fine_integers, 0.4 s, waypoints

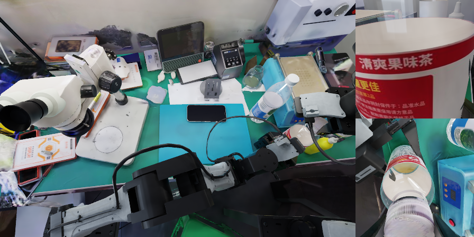R 258 -318 194, 1 -1 -100, 100 -5 1, 40. L 250 -314 60, 49 -86 -10, -87 -50 -1, 65. Camera 78 31 596, 42 2 -91, 4 -100 -1
25763,-31840,19432,22631,21536,-45,4000,24988,-31374,6021,16735,-9794,15177,6494

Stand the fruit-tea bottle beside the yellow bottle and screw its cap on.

25658,-31944,17872,22649,21557,-109,3012,24795,-31380,5819,16804,-9862,15041,2444
